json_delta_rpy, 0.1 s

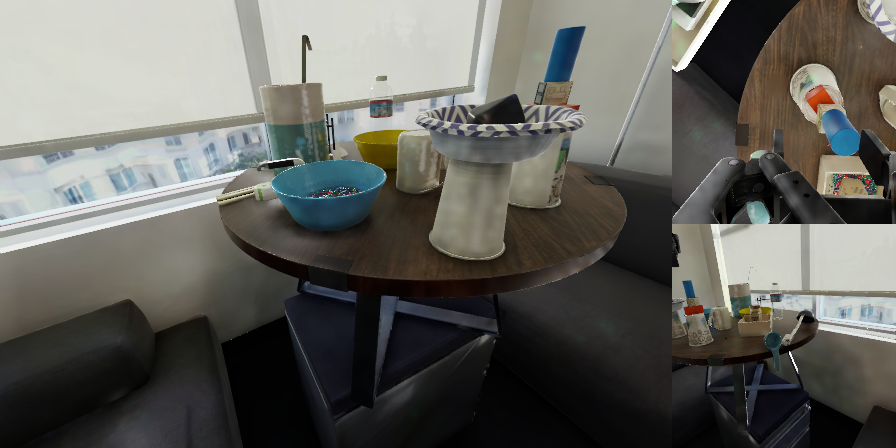R 330 6 286, -1 0 -100, 78 62 -1, 59. Camera 193 490 196, 75 -47 -47, -56 -82 -7

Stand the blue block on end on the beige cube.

{"done": true}
